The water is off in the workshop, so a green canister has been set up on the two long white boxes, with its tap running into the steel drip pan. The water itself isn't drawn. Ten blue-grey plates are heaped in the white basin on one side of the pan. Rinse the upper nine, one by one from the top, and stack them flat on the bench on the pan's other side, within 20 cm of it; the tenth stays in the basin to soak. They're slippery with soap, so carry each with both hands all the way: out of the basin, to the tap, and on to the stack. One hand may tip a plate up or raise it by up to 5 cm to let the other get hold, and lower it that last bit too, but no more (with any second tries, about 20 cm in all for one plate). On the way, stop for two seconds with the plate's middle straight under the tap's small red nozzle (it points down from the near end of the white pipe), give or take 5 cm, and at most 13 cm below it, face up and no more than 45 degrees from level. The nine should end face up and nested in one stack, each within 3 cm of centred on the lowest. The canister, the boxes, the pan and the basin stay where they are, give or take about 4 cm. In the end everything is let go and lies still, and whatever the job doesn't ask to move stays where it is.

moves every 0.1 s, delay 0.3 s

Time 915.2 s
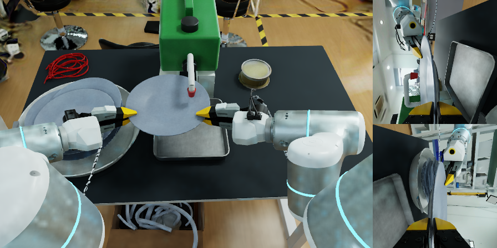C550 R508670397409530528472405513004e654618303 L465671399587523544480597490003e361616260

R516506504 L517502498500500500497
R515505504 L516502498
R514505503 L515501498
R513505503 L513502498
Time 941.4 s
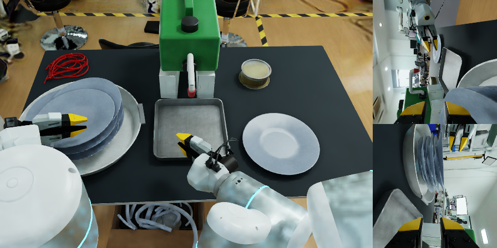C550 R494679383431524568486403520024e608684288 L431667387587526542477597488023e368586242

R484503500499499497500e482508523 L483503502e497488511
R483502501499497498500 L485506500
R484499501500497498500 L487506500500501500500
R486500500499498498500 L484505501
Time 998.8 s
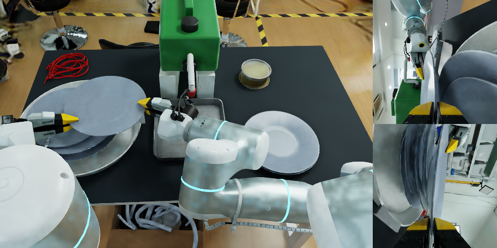C550 R465678416414521547478402503003e606673334 L422677398589523540482597485004e361593257

R513503497 L514500496
R515503496 L517500495
R515503496 L517499495
R515502496 L517499495499500500497
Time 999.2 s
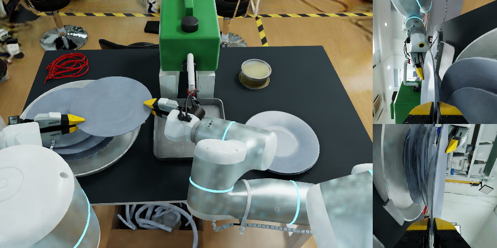C550 R469678415414521547478402503004e611672332 L427677397589523540482597485004e361593256

R516502496 L517499495
R516502496 L517499495
R516503497 L517499495
R511503498e512491495 L513499496
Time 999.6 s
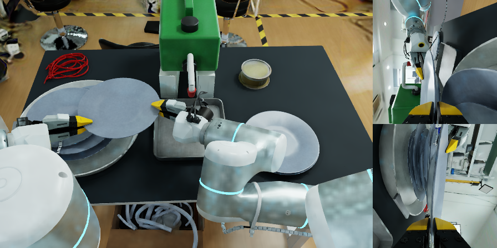C550 R475678414414521547478402503004e617669328 L432677396588523540482597484004e361594255

R511503498499499499498e513490495 L513499496
R513506498 L515501496
R516500499 L518500496500499498497
R516502499 L518499496
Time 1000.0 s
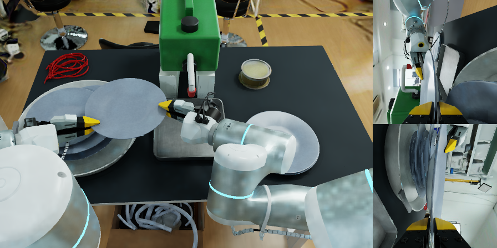C550 R480678413414521546478402503004e622666324 L437677395588524540481597484004e361595255

R516503498 L518500496
R516504498 L518500496
R517504499500499500498 L519500496
R517503499 L519499496
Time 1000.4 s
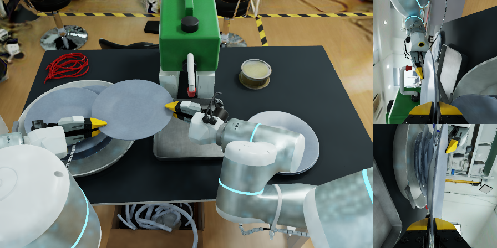C550 R485678413414521546478403504004e627663321 L443678395588523542482597484004e361598255

R513503499 L515499496
R513503500 L514499497500500500497
R515503501 L516499498
R517502501 L520499498
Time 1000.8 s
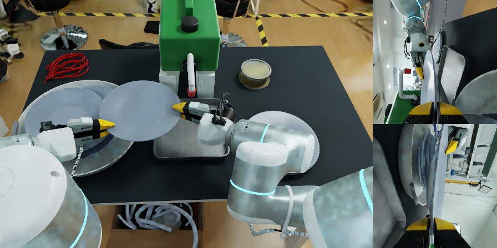C550 R491679412413521545478402503004e632659315 L448678394588523542483597484004e361600256

R517503502500499499498 L519499498500500499497
R517503502 L519499498
R517502501 L520498498
R518503501 L520499498499500499497
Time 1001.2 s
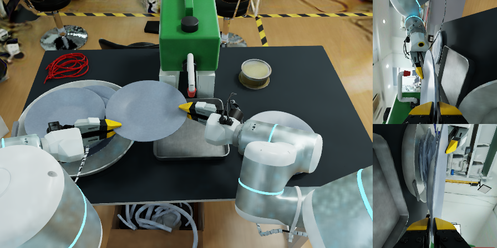C550 R496679412413521544478402503004e636655312 L453678394587523543482597484004e360603257

R517503501 L519499498
R517503501 L519498498
R517502502500499499498 L519498498e500515503
R517503502 L520499498500500499497e501517504
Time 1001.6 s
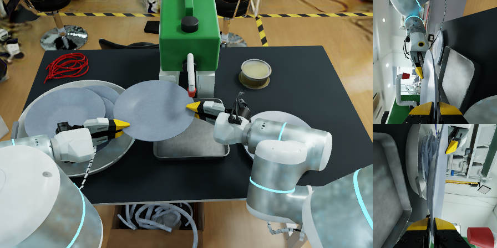C550 R502679413412521544478403502003e641650308 L459678394587523544482597483004e360607259

R517503502 L519499498
R517503501 L519499497
R518503502 L520498498
R518503502 L520498498
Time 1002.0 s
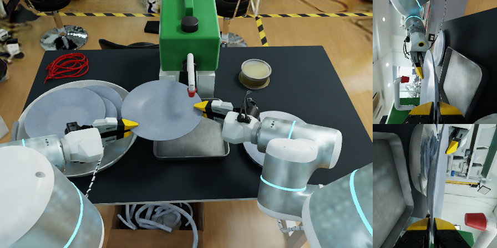C550 R507679413412521543477403502003e644644304 L465678394587523544483597483004e360612260

R518503502499500500498 L520499498500500499497
R514503502 L516499498e501515505
R513503501 L516499498
R513503501 L515499498
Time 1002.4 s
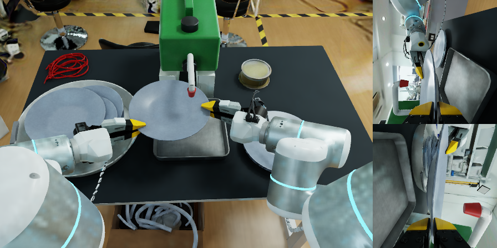C550 R513679413412521542478403502003e647640300 L471678394586523545483597483004e360616264

R514504501 L516499497
R513503501 L515499498
R512503501 L514499498
R511503501 L513498498
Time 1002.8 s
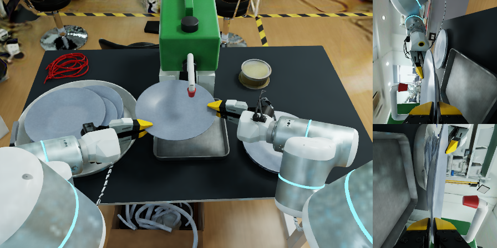C550 R517679414412521542478403502004e649636297 L475678394586523545483597483004e360621266

R510503501 L512498498
R509503501 L511499498e502511503
R509503501 L511499497e503511502
R508503501 L509500497
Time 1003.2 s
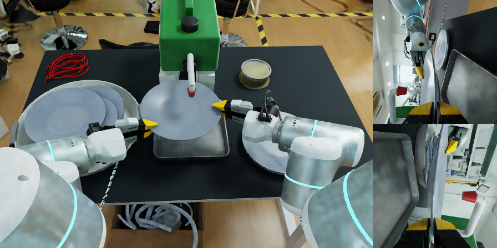C550 R521679414412521542478403503004e650633294 L479678395586523545483597483004e360624269

R507503500 L509500497
R507502501500499500498 L508499498
R507502501 L508499498
R506502501 L508499498
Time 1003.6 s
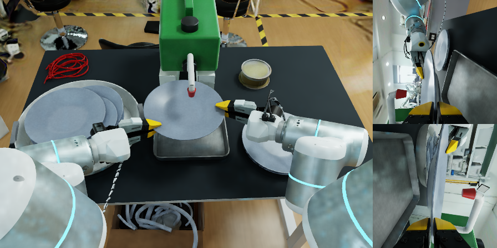C550 R523679414412521542478403503003e651632293 L481678395586523545483597483004e361627270

R506503501 L508499498
R506503501 L508499498
R507502500 L508498498
R507502500 L508498497
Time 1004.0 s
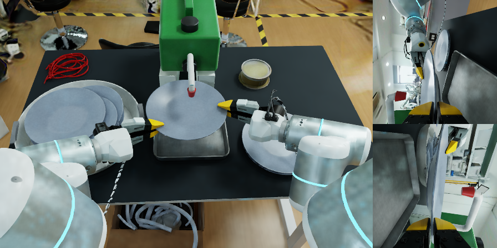C550 R525679414411521541478402502004e651630292 L483678395586523545483597483004e361629271

R506502500 L508499497e503509500
R505503501 L507499498e503509499
R505503501 L506500498
R505503500 L506500497
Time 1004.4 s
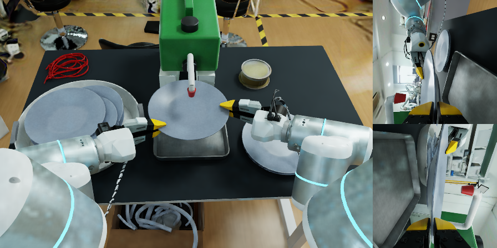C550 R527679415411521541478402502004e652629291 L485678395586523545483597483004e361630273

R504502500 L505500497
R503502500 L504500498
R502502500 L503499498
R502502500 L503499498
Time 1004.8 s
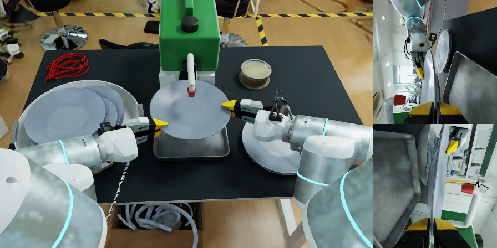C550 R528679415411521541478402502003e652628290 L486678395586523545483597483004e362632273

R502502500 L503499498
R501502500 L503499498
L503499498
L502499498
L502499498
L502499498
L502499498
L502499499
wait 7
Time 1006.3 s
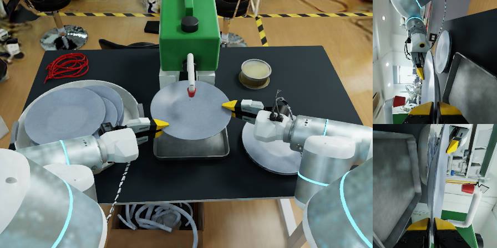C550 R528679415411521541478403502003e652628290 L487678395586523545483597483004e362632273

hold
hold
hold
hold
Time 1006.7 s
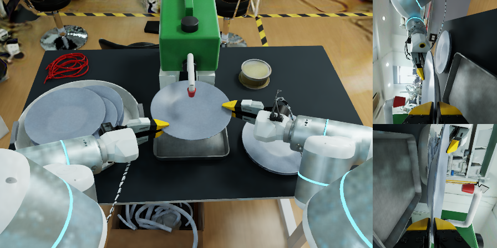C550 R528679415411521541478403502003e652628290 L487678394586523545483597483004e362632273

hold
hold
hold
hold
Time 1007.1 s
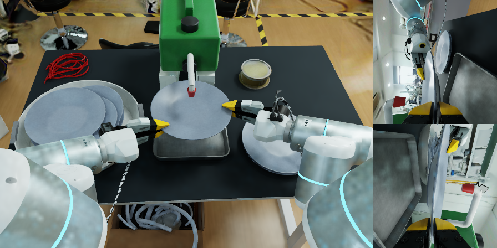C550 R528679415411521541478403502003e652628290 L487678394587523545483597483004e362632273

hold
hold
hold
hold
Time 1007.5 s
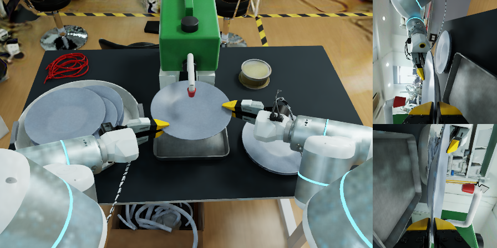C550 R528679415411521541478403502003e652628290 L487678394587523545483597483004e362633273

hold
hold
hold
hold
